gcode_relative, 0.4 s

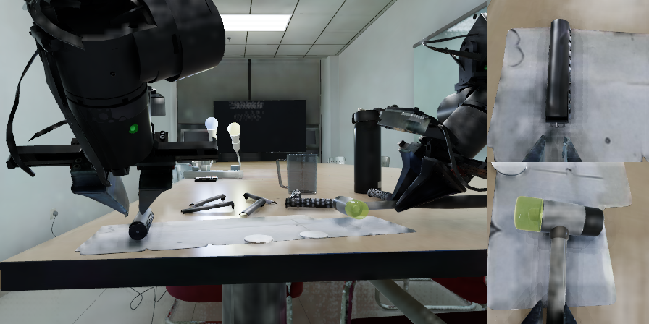R 394 -224 34, 6 68 -74, 97 12 19, 11. L 282 111 45, 69 14 -71, 22 -98 2, 10. Camera -46 -13 97, 100 2 -2, 2 -100 -1

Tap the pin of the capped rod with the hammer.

T1 G91 G1 X0.3 Y0.1 Z-9.5 A-0.1 B0.3 C-0.2 S0.0
T2 G91 G1 X-0.5 Y-0.3 Z0.5 A0.0 B0.0 C0.0 S10.2
